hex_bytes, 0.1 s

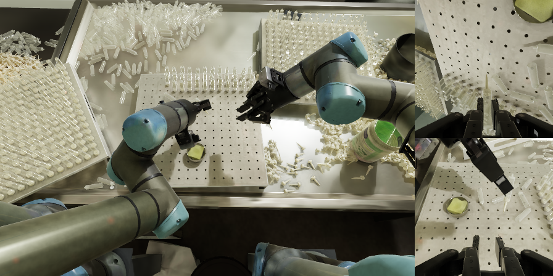R 110 587 358, -62 79 -1, -1 0 100, 24. L -20 601 395, 32 69 65, -89 46 -4, 13. Camera 767, 1 90 43, 100 -1 0

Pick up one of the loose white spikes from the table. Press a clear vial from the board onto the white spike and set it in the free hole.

800800800800800800B8E75190A81F850828982FFF
